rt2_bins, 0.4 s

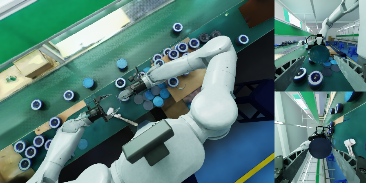R 251 21 168, 1 100 -1, 0 -1 -100, 65. L 251 56 164, 0 -100 -1, -100 0 0, 82. Camera 123 -13 908, 14 -9 -99, -55 -84 -1

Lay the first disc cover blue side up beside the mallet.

0 128 128 128 129 128 128 75 128 122 130 128 128 128 1
